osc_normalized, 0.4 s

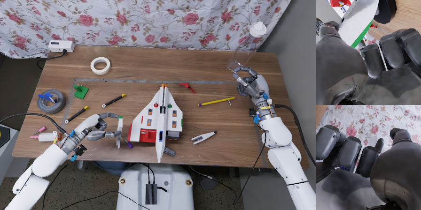R 594 -302 333, 44 89 11, -87 40 29, 19, tips -36 -153 231, -33 -178 232, -13 -144 135, 8 -147 132, 28 -154 129. L 392 162 218, -3 -88 -47, 96 10 -25, 48, tips -64 138 226, -65 198 227, -25 147 126, -5 154 128, 13 161 121. Camera 149 4 947, 43 0 -90, 2 -100 1

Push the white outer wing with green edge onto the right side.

[0.000, 0.000, 0.000, 0.000, 0.000, 0.000, 0.56, 0.000, 0.000, 0.000, 0.000, 0.000, 0.000, 0.000, 0.000, 0.000, 0.000, 0.000, 0.000, 0.000, 0.000, 0.000, 0.015, -0.030, 0.152, -0.370, 0.161, 0.103, 0.99, 0.000, 0.000, 0.000, 0.000, 0.000, 0.000, 0.000, 0.000, 0.000, 0.000, 0.000, 0.000, 0.000, 0.000, 0.000]
